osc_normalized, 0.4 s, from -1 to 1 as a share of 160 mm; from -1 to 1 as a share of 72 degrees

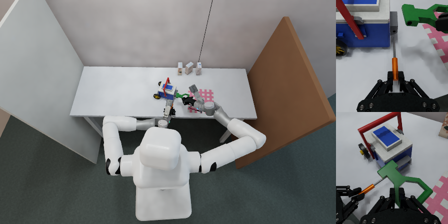R 520 -169 111, 64 56 -53, 60 -79 -11, 8. L 479 -78 50, 82 -27 -51, -31 -95 -1, 11. Camera -180 -25 1245, 46 -2 -89, -3 -100 1

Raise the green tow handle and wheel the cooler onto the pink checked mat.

[0.126, -0.090, -0.230, 0.011, -0.002, -0.044, 1.00, -0.007, 0.015, -0.019, 0.003, 0.004, -0.001, 1.00]
